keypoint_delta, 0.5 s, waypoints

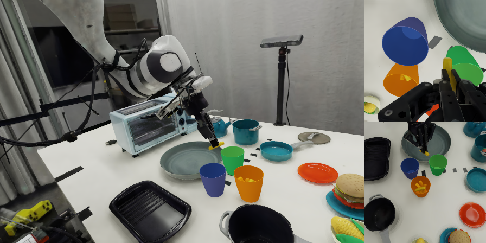R 58 279 563, 31 94 -15, 18 9 98, 9. Camera 414, -5 32 94, 99 16 0

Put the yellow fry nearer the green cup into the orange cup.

R530513427544475484551470463
